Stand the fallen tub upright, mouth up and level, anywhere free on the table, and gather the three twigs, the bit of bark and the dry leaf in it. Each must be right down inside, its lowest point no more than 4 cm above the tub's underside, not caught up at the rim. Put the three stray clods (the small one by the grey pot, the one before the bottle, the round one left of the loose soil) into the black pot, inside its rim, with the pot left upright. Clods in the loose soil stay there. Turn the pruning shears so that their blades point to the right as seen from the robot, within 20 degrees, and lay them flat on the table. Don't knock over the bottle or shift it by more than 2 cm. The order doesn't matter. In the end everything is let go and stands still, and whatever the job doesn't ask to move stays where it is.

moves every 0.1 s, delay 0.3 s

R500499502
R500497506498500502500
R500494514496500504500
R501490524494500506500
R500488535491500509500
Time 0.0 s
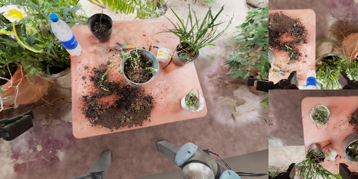C575 R612588285494588547401501485088 L430591255492589544401498486087

R500487546489500511500
R498489558486500512500
R495493570483500513500
R491500581480500514500
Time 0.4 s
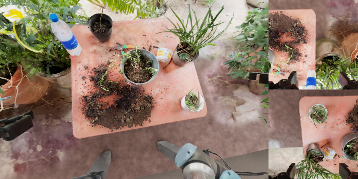C575 R612586290490590543401496486088 L430591255492589544401498486087

R486510591478501514500
R479522599475501514500
R471536604474501513500
R462551606472501511500
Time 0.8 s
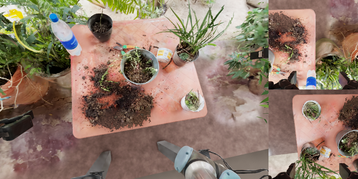C575 R611584306480593530402483487088 L430591255492589544401498486087

R453565605471501509500
R461555579477500506500
R454565574477500505500
R447575569476500504500
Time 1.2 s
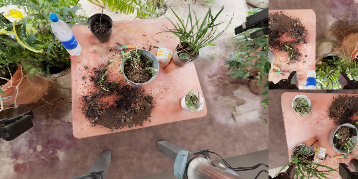C575 R605591331469595510405470493088 L430591255492589544401498486087

R437589568475500503500
R448574552480500502500
R443581546479500500500
R440586539479500499500
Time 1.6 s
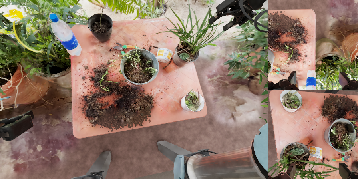C575 R594607350465593491406465500088 L430591255492589544401498486087

R435593534478500498500
R433597527479500497500
R435594519480500497500
R442584512483499497500
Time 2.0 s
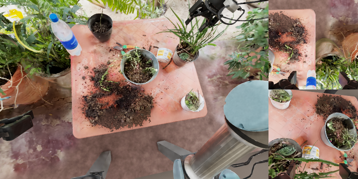C575 R580626362464590474407464506088 L430591255492589544401498486087

R452570506486499497500
R465551503490499498500
R478533501493500498500
R487520500496500499500
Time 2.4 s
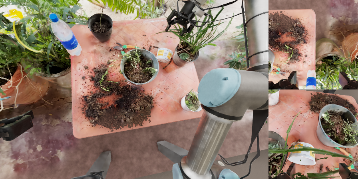C575 R565648368466585460406468512088 L430591255492589544401498486087

R494511500
R497506500
R498503500
hold
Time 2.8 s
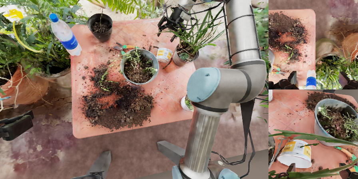C575 R559658368468583454405470513088 L430591255492589544401498486087

hold
hold
hold
hold
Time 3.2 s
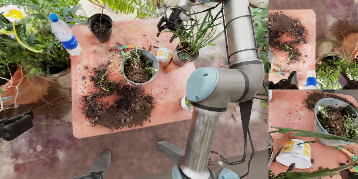C575 R558659368468582454405471513088 L430591255492589544401498486087

hold
R501505501500499501460
R501511502499499502460
R502517503499498503460
R502521503499498504490
R503523504498498504460
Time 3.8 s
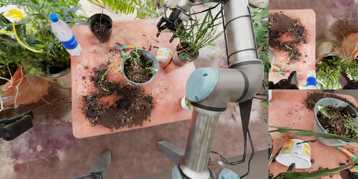C575 R558659368468582453405471513088 L430591255492589544401498486087

R502524504498498505465
R502524504498498505479
R502523504498498504484
R501521499497499503486
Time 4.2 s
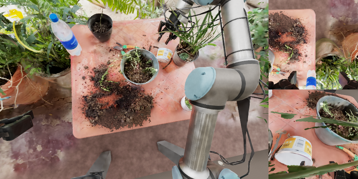C575 R558664369466581452406468512050 L430591255492589544401498486087

R499520494496499502494
R498519490495499502500
R496519486494499501500
R496519485493499501500
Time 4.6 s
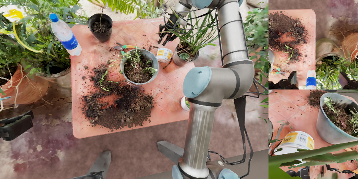C575 R558669370464579450407465511031 L430591255492589544401498486087

R495519484493499501500
R496515487494499501500
R496511489496499501500
R497507490
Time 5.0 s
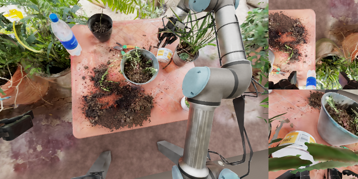C575 R558674367464576446407465512031 L430591255492589544401498486087

R498504493498500500468
R498502496499500500469
R499498498500500500469
R499498499
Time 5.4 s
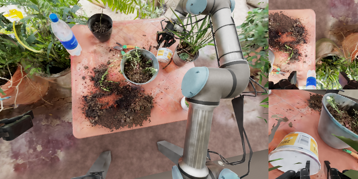C575 R557677364464573442407465513031 L430591255492589544401498486087

R500498500500500500475
R500498500501500500490
R500499500500500500493
R500499500500500500493
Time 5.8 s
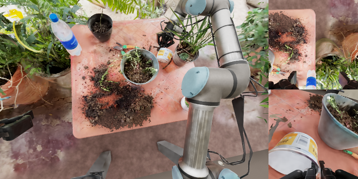C575 R557678363464573442407465513009 L430591255492589544401498486087

R500499500500500500493
hold
hold
hold
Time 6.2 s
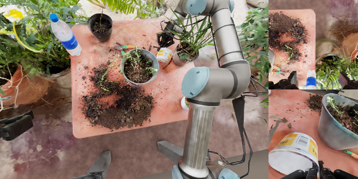C575 R557677363464573442407465513007 L430591255492589544401498486087

hold
R495480501508498499493
R490461502517497498494
R488447498524495496494
R487439493529494496494
R488438487532493495494
R489438483533493495494
R490438481534493495494
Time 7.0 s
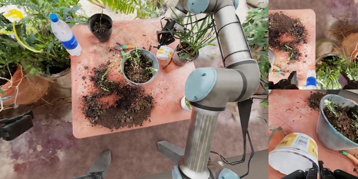C575 R555670363466579450407465507006 L430591255492589544401498486087

R491439480534493495494
R493453484526494496494
R496468489517496497494
R498482493510498498494
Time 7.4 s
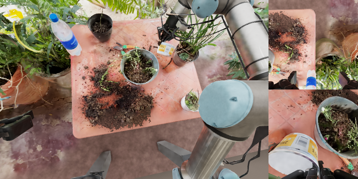C575 R552655360472592471405469493006 L430591255492589544401498486087

R499491497505499499494
R500496498
R500498499
hold
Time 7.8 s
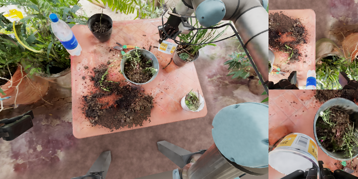C575 R551646357475596486405473484006 L430591255492589544401498486087

hold
hold
hold
hold
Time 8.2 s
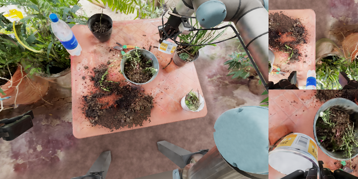C575 R550645357476596488405474484006 L430591255492589544401498486087

R502503496503499500494
R504505491507498499494
R506507486510498499494
R507508482513497498494
R507507484512498498494
R507507483512498498494
R507507482513497498494
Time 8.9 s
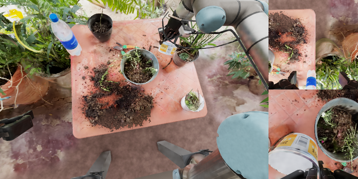C575 R551646355476597492405475481006 L430591255492589544401498486087

R507508481513497498494
R508508480514497498494
R507507483512497498494
R507507483513497498494
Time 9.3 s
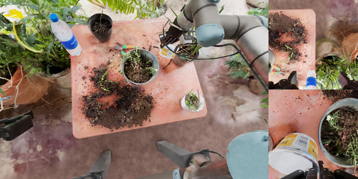C575 R553648351478597502405479477006 L430591255492589544401498486087

R507507483513497498494
R508508481514497498494
R508508480514497498494
R507507483512498498494
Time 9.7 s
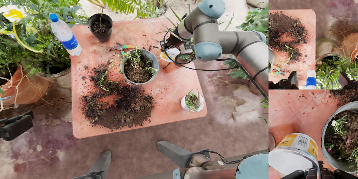C575 R554650346479597512405483472006 L430591255492589544401498486087

R507507483512498498494
R507507483513498498494
R508508481513497498494
R508509480514497498494
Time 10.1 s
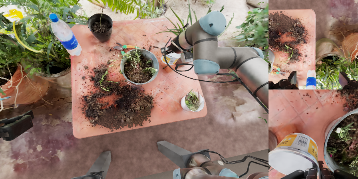C575 R556652342480595522406488468006 L430591255492589544401498486087

R507508483512497499494
R507509483512498499494
R507510483512498499494
R507511483512498498494
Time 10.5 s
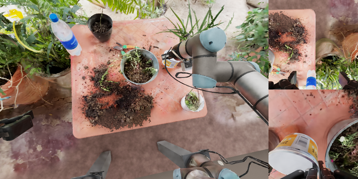C575 R558654338481593532407493465006 L430591255492589544401498486087

R507512482513497498494
R508512482513497498494
R506510485510498498494
R506512487509498499494
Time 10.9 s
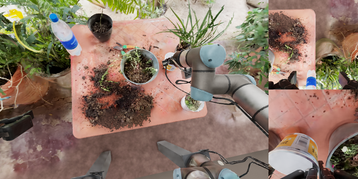C575 R559656334481589541407497463006 L430591255492589544401498486087

R505514488508499499494
R505516488508499499494
R505518488507499499494
R505520487507498499494
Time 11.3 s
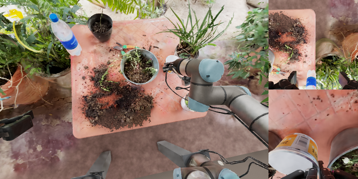C575 R561659330481585549408502461006 L430591255492589544401498486087

R505521487507498499494
R505521487507498499494
R504518490506499499494
R503519491505499499494
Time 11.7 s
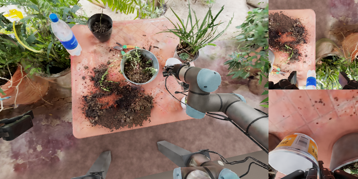C575 R562663327482582554409506460006 L430591255492589544401498486087

R503520493504499499494
R502522493504499500494
R503523494503499500494
R502524494503499500494
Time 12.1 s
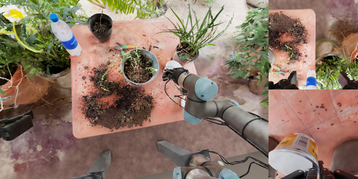C575 R563667324482579558409509459006 L430591255492589544401498486087

R502524494503500500494
R502525494503500499494
R502522494
R502518495
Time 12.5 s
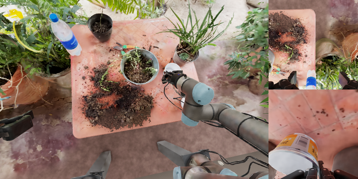C575 R564672323481578560410510459006 L430591255492589544401498486087

R501513497
R501509498
R500506499
R500504499500500500525
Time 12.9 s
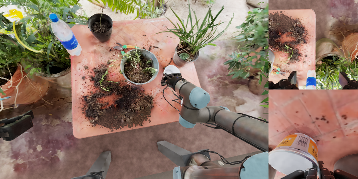C575 R564677322482576562410512459006 L430591255492589544401498486087

R500503499500500500525
R500502499500500500525
R500502500500500500525
R500501500500500500522
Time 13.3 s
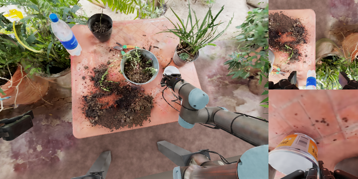C575 R564679321482576562410512459006 L430591255492589544401498486087

R500501500500500500507
hold
hold
hold
